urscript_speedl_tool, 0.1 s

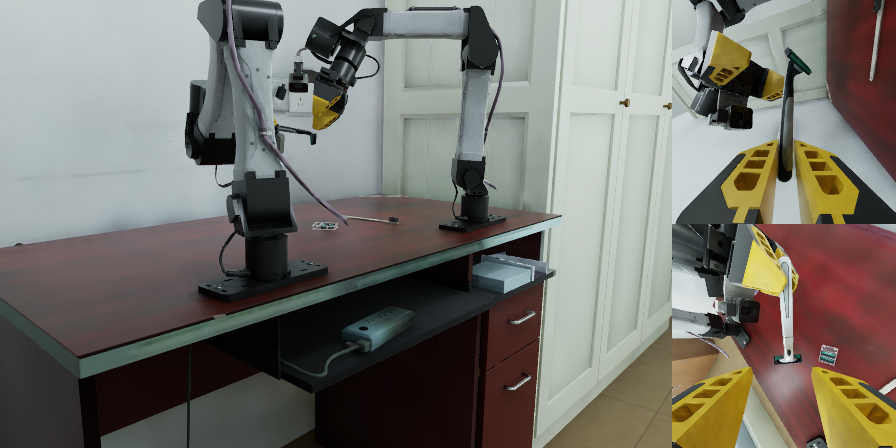R -39 -12 1168, -43 79 -43, -4 46 89, 58. L -137 9 1154, 67 -8 74, -11 97 21, 14. Camera 232, 0 18 98, 100 0 0

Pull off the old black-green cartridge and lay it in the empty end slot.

speedl(in_tool([0.000, 0.000, 0.000, -0.01, -0.01, -0.02]), a=5) # right
rq_move(96) # right
speedl(in_tool([-0.004, 0.005, -0.002, 0.00, 0.00, 0.00]), a=5) # left
rq_move(255) # left
